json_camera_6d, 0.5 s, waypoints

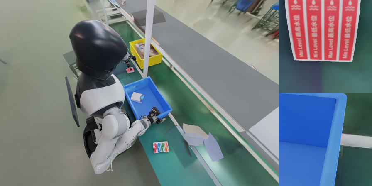R 186 178 871, 79 -36 49, 58 70 -42, 120. L -135 -359 1366, 22 43 88, 40 78 -48, 119. Camera 1054, 0 -52 -85
{"right": {"position": [0.186, 0.178, 0.871], "rotation": [0.189, -0.614, -0.766, 0.577, 0.701, -0.420], "gripper": 0.120}, "left": {"position": [-0.135, -0.359, 1.366], "rotation": [0.892, -0.451, -0.001, 0.395, 0.784, -0.479], "gripper": 0.119}}

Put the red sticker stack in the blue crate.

{"right": {"position": [0.186, 0.178, 0.871], "rotation": [0.189, -0.614, -0.766, 0.577, 0.701, -0.420], "gripper": 0.120}, "left": {"position": [-0.137, -0.359, 1.374], "rotation": [0.891, -0.454, 0.001, 0.399, 0.783, -0.478], "gripper": 0.120}}
